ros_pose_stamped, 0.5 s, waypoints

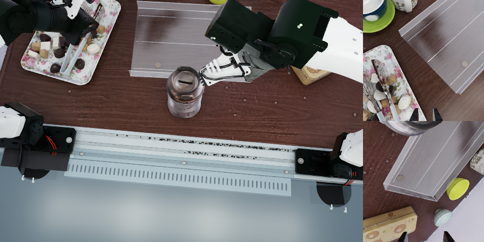R 187 -98 233, 50 10 -86, 67 58 45, 35. L 259 251 183, 48 -41 -78, -64 -77 0, 15. Camera -166 5 817, 30 1 -95, 9 -100 2
right_pose: {position: {x: 0.1866, y: -0.0982, z: 0.2329}, orientation: {x: 0.427, y: 0.865, z: 0.160, w: 0.208}}
right_gripper: {position: 0.0348}
left_pose: {position: {x: 0.2592, y: 0.2512, z: 0.1833}, orientation: {x: 0.886, y: -0.321, z: 0.314, w: 0.116}}
left_gripper: {position: 0.0151}

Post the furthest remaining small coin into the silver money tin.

right_pose: {position: {x: 0.2181, y: -0.1625, z: 0.2114}, orientation: {x: 0.745, y: 0.613, z: 0.262, w: -0.017}}
right_gripper: {position: 0.0352}
left_pose: {position: {x: 0.2594, y: 0.2511, z: 0.1835}, orientation: {x: 0.886, y: -0.321, z: 0.314, w: 0.116}}
left_gripper: {position: 0.0160}
